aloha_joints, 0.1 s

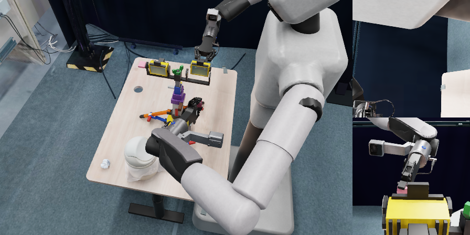R joints 27 83 -70 -103 71 -39 61, 274 -145 369, 6 100 -1, 100 -6 -1, 22. L joints -57 61 88 -98 47 -64 19, 255 50 336, -31 -92 -25, -8 29 -95, 29. Camera 214 696 1121, 11 -59 -80, -98 -19 0
[-1.001, 1.072, 1.528, -1.717, 0.829, -1.109, 0.324, 0.42, 0.478, 1.449, -1.214, -1.795, 1.247, -0.676, 1.060, 0.31]

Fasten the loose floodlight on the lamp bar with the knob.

[-0.977, 1.043, 1.495, -1.694, 0.894, -1.125, 0.413, 0.25, 0.478, 1.449, -1.214, -1.795, 1.247, -0.676, 1.060, 0.14]
